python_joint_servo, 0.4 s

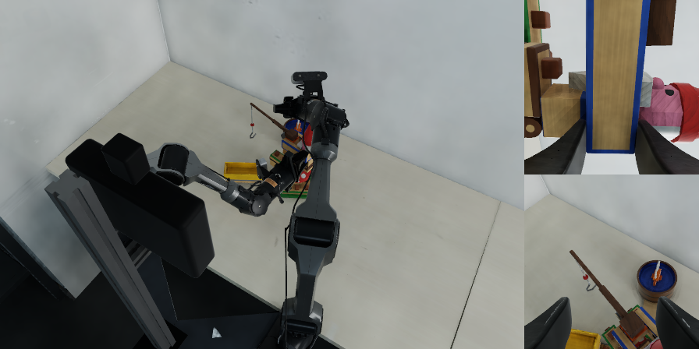R joints 22 98 -108 28 54 -21, 415 -38 385, 55 62 -57, 66 -73 -16, 57. L joints -60 125 -74 -60 -65 -54, 405 -74 192, 99 -17 0, 0 0 100, 31. Camera -346 -411 1176, 51 33 -79, 53 -85 -1
right.servo_j([0.388, 1.711, -1.880, 0.483, 0.941, -0.367])
right.gripper.move(0.057)
left.servo_j([-1.053, 2.189, -1.290, -1.041, -1.127, -0.948])
left.gripper.move(0.031)

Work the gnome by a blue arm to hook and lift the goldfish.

right.gripper.move(0.058)
left.servo_j([-0.959, 2.088, -1.080, -0.698, -1.053, -1.177])
left.gripper.move(0.025)
